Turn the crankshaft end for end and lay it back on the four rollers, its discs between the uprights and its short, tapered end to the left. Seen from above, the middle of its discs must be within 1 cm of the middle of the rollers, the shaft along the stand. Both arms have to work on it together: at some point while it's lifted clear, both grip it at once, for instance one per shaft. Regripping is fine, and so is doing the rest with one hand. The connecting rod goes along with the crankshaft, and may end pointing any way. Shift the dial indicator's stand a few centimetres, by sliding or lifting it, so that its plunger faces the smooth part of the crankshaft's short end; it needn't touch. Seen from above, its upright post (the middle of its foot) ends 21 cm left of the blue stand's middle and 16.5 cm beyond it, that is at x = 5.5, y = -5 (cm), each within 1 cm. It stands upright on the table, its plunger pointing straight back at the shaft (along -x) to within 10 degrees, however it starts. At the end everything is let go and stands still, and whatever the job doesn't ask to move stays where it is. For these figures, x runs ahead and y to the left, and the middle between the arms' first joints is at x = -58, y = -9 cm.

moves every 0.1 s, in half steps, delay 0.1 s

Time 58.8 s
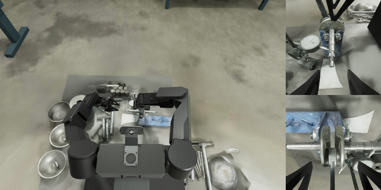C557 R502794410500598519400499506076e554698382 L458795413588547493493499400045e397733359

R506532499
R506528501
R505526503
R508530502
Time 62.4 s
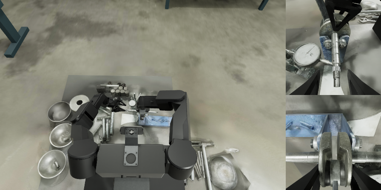C557 R505802410501598517400500507042e554704381 L471799415588547494493500400045e406736362

R493454513 L505520487
R492456517 L499510494
R494460519 L497510493
R494460519 L497510493
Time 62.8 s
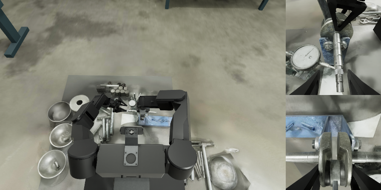C557 R505801409502599516400500507042e554703381 L473801414588546494493500400045e407736362

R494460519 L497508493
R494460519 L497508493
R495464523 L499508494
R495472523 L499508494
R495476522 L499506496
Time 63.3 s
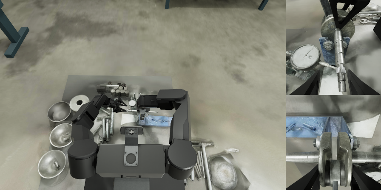C557 R505799409501599515400501506042e554701381 L473801414588547494493500400045e407736362

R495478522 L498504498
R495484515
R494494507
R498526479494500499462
